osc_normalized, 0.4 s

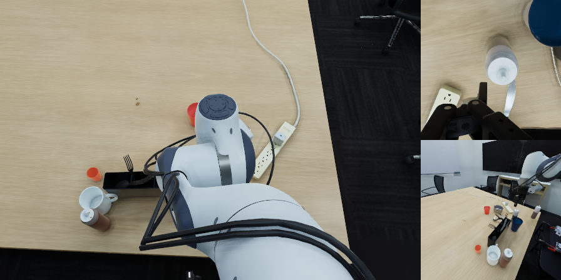R 459 73 217, 0 0 -100, 23 97 0, 76. Camera 171 92 986, 46 -1 -89, 0 -100 1

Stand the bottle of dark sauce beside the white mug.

[-0.016, -0.086, -0.043, 0.002, 0.003, -0.055, -0.70]
